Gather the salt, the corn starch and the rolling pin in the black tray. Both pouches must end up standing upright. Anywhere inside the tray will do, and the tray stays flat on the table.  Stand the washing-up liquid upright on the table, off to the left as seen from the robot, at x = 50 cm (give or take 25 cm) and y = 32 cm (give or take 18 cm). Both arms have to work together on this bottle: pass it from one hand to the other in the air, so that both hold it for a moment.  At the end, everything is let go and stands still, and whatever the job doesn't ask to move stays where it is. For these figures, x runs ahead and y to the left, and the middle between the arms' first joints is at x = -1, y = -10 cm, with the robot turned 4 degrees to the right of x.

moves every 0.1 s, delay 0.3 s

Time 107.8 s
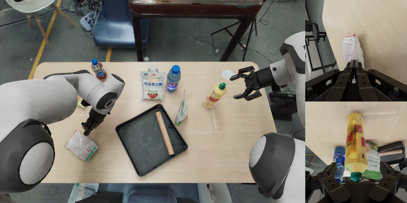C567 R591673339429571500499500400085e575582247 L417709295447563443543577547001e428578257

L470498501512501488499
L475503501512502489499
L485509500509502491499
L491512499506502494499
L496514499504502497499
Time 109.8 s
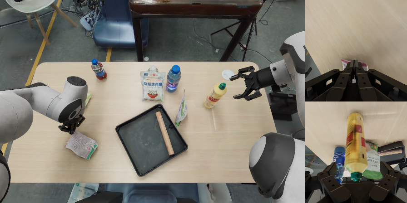C567 R591673339429571500499500400085e575582247 L399712297463584461558554562001e419568244

L499514505
L499514505
L499514505
L499514505
L499514505
L499514505
L499514504
L499507502
L500500500
L498498499
L495497498
L493498497
L490499497
L491504497
L493509497
L495512498
L496515498
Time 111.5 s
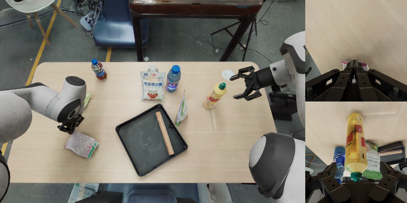C567 R591673339429571500499500400085e575582247 L398711297464584461557554562001e419568244

L497515498
L496515499
L494515500
L492515501
L491515502
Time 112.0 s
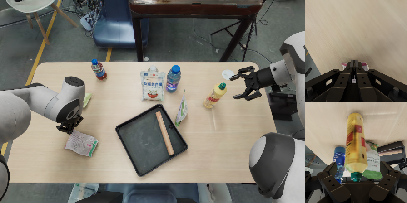C567 R591673339429571500499500400085e575582247 L397712297463584461557554562001e418568244

L490515503
L490515504
L492515504
L494515503
L496515503
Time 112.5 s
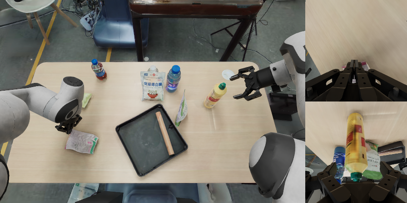C567 R591673339429571500499500400085e575582247 L395712298463584461557554563001e418568244

L497514502
L497514502
L497514502
L497514502
L497514502
